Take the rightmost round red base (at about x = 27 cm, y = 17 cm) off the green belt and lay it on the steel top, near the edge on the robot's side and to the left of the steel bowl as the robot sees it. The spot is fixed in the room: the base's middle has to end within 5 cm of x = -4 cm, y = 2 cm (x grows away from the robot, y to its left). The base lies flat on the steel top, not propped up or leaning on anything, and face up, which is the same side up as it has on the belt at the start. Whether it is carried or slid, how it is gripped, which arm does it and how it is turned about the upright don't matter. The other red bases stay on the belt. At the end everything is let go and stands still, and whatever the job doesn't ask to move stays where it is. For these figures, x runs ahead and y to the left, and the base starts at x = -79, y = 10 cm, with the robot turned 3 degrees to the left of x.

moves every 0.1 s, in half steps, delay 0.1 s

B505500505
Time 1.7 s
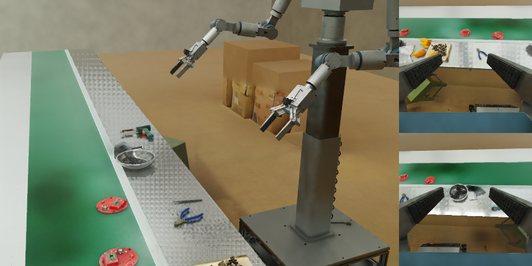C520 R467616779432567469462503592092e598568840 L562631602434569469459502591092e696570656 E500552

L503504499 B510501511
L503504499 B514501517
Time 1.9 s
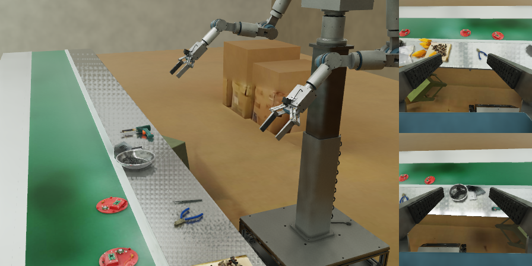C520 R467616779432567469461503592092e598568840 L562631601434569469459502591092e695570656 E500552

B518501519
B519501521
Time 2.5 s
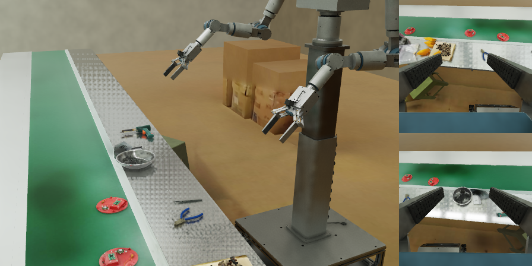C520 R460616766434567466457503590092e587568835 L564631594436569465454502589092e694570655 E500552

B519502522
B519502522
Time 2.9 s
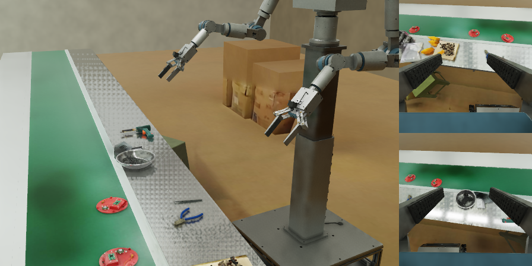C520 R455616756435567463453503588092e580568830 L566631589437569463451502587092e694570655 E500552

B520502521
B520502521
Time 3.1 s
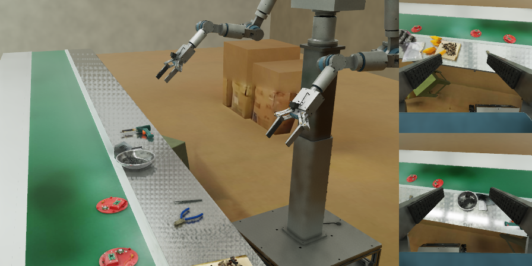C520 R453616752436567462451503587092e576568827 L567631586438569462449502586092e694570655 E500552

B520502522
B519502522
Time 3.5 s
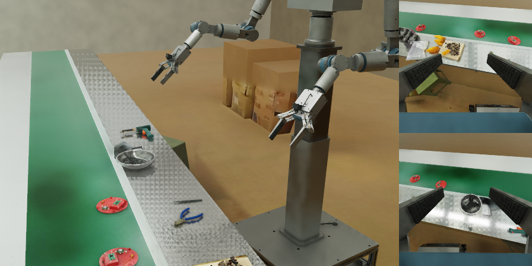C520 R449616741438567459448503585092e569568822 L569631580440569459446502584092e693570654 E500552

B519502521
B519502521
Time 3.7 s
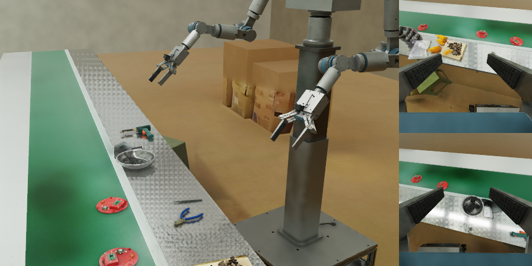C520 R447616736438567458446503584092e565568819 L571631578441569458444502583092e693570654 E500552

B520502521
B520502521
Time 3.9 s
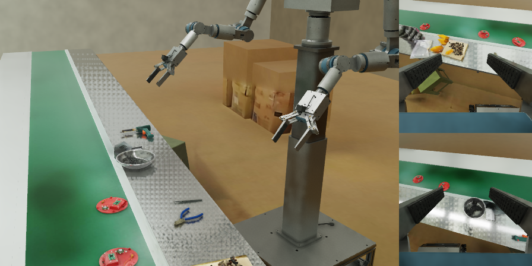C520 R445616731439567457445503583092e562568817 L572631575441569457442502582092e693570654 E500552

B520502522
B519502522
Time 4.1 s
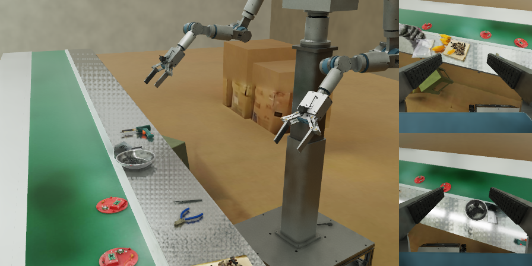C520 R443616726440567456443503582092e558568814 L573631573442569456441502581092e692570653 E500552

B519502522
B519502522
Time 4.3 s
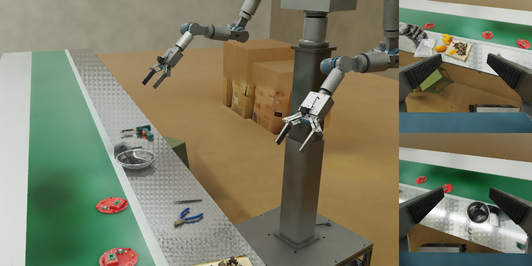C520 R442616721441567455441503581092e555568811 L574631570443569455439502579092e692570653 E500552

B519502521
B520502521
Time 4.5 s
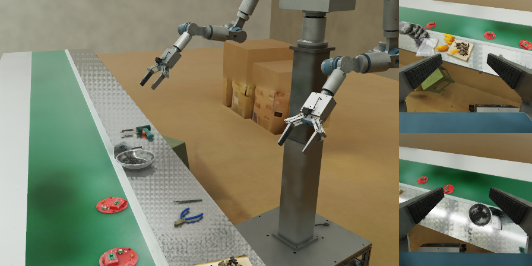C520 R440616716442567454440503580092e552568808 L576631567444569453438502578092e692570653 E500552

B520502521
B520502521
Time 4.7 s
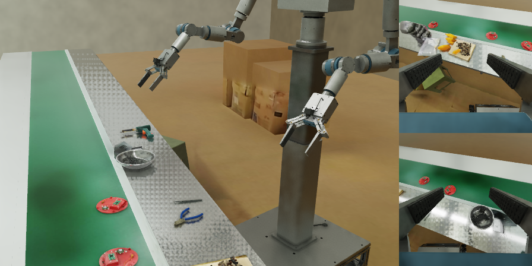C520 R439616711443567452438503579092e549568805 L577631565445569452436502577092e692570652 E500552

B519502522
B519502522
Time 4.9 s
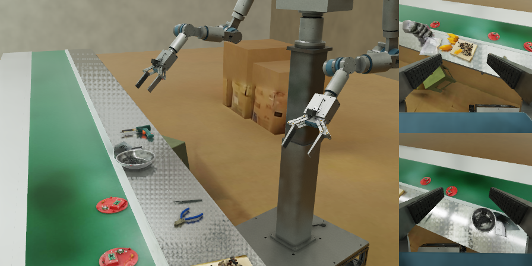C520 R437616705444567451437503577092e545568802 L579631562446569451435502576092e691570652 E500552

B519502522
B519501522
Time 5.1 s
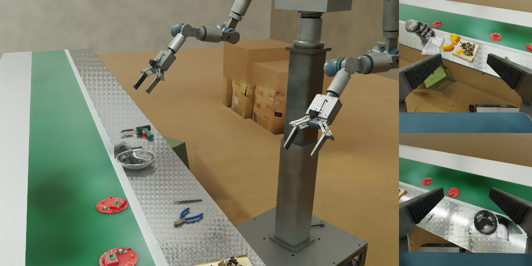C520 R436616700445567450435503576092e542568798 L580631560447569450433502574092e691570652 E500552

B520501522
B520501521
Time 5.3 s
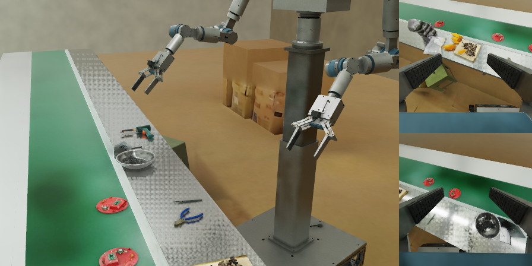C520 R435616695446567449434503575092e539568795 L582631557448569449432502573092e691570652 E500552

B520502521
B520502521
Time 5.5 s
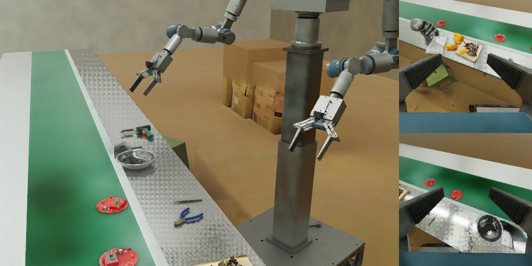C520 R434616689447567448432503574092e536568792 L584631555449569448430502572092e691570651 E500552

B519502521
B519502522
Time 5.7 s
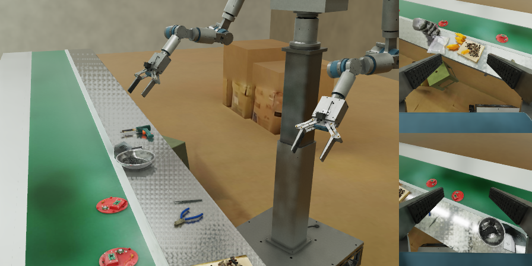C520 R433616684448567447431503572092e533568788 L585631553450569447429502570092e690570651 E500552

B519502522
B519502522
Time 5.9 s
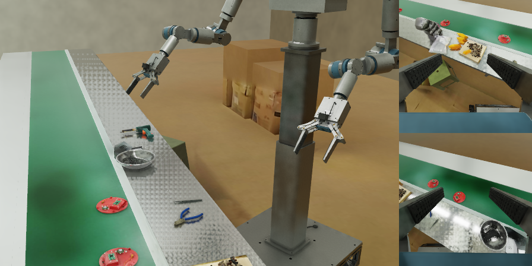C520 R432616679449567446430503571092e530568785 L587631550451569446428502569092e690570651 E500552

B520501522
B520501521
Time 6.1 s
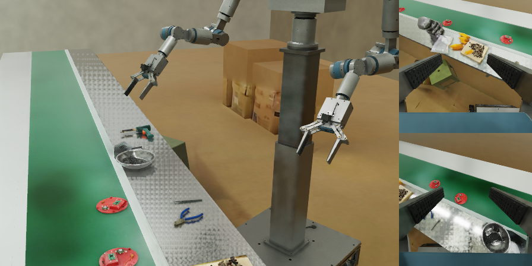C520 R432616673450567445428503569092e528568782 L589631548452569445426502567092e690570650 E500552

B520501521
B520501521
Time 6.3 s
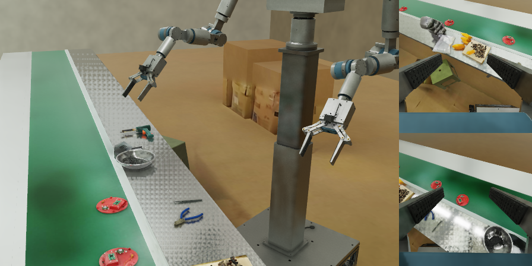C520 R431616668451567444427503568092e525568778 L591631546453569444425502566092e690570650 E500552

B519502521
B519502522
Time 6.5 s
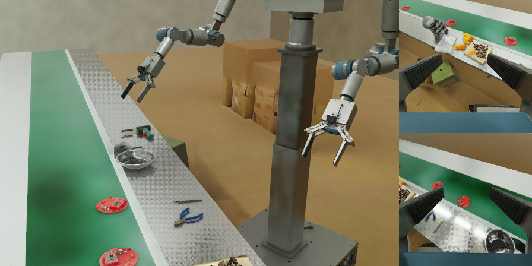C520 R431616662452567443425503567092e522568774 L592631543454569443424502565092e690570650 E500552

B519502522
B520502522
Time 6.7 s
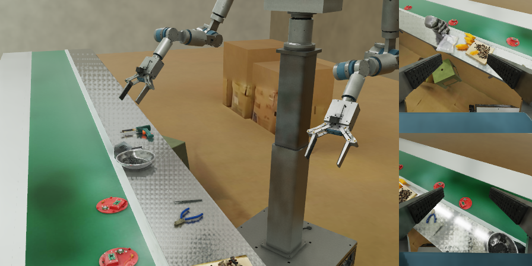C520 R430616657453567442424503565092e520568771 L595631541455569443422502563092e690570649 E500552

B520501522
B520501522
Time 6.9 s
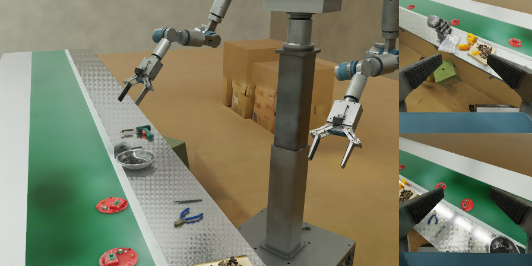C520 R430616652454567441423503564092e517568767 L597631539456569442421502561092e689570649 E500552

B520501521
B520501521
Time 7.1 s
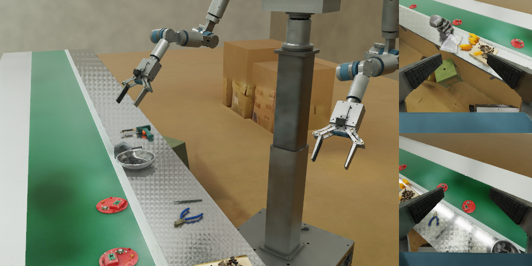C520 R430616646456567440422503562092e514568763 L599631537458569441420502560092e689570649 E500552

B519502521
B519502522
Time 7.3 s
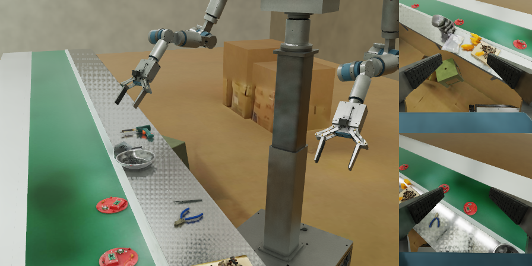C520 R430616641457567440420503561092e512568760 L601631535459569440419502558092e689570648 E500552

B519502522
B520501522
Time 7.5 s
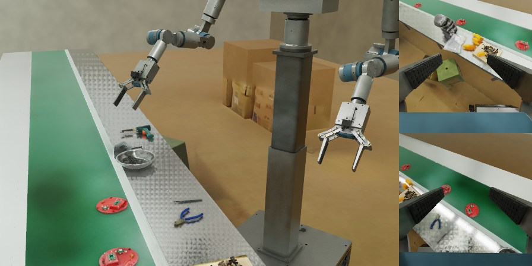C520 R430616635458567439419503559092e510568756 L603631533460569439418502557092e689570648 E500552

B520501522
B520501521
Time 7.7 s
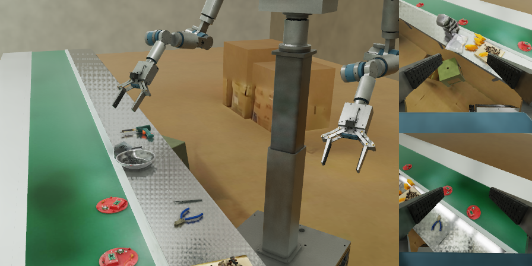C520 R430616630459567438418503557092e508568752 L605631531461569438417502555092e689570648 E500552

B520501521
B519501521
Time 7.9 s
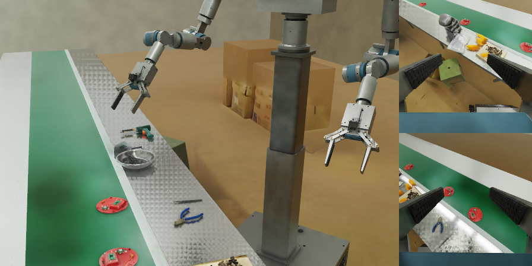C520 R430616624460567437417503556092e505568748 L607631529462569438416502553092e689570647 E500552

B519501521
B519501522
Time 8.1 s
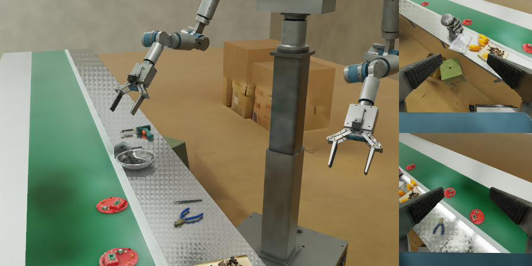C520 R431616619462567436416503554092e503568744 L609631527464569437415502552092e688570647 E500552

B520501522
B520501522
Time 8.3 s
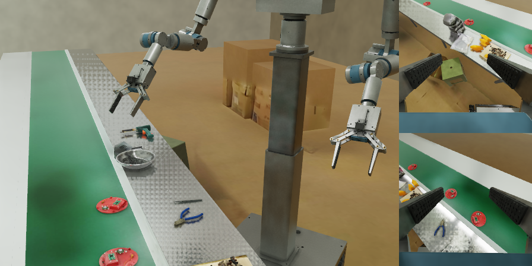C520 R431616614463567436415503552092e501568740 L612631525465569436414502550092e688570647 E500552

B520501521
B520501521
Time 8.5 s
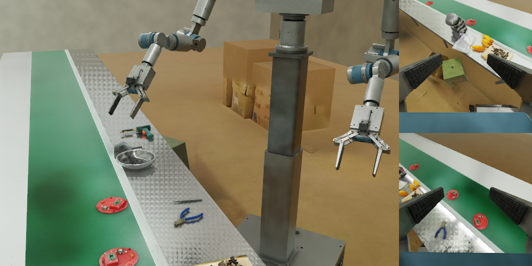C520 R432616608464567435414503551092e499568736 L614631523466569436413502548092e688570647 E500552

B520502522
B520502522
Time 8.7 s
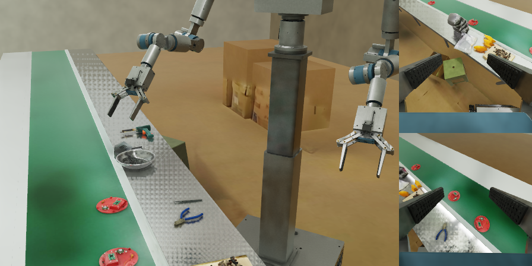C520 R432616603465567434413503549092e498568732 L616631521467569435412502547092e688570646 E500552

B520502522
B519501521
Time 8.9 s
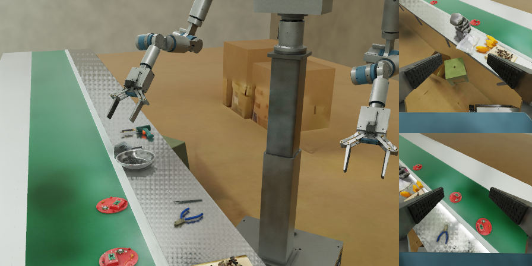C520 R433616597467567433412503547092e496568728 L619631520469569434411502545092e688570646 E500552

B519501521
B519501521
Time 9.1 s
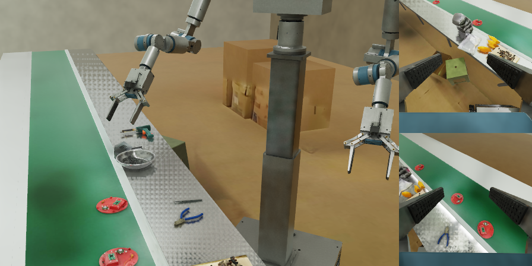C520 R434616592468567433411503546092e494568724 L621631518470569434410502543092e688570645 E500552

B520501522
B520501522
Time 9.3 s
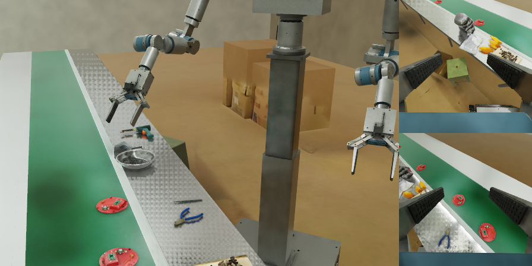C520 R435616587469567432410503544092e493568720 L623631516471569433409502541092e688570645 E500552

B515500516
B510500510
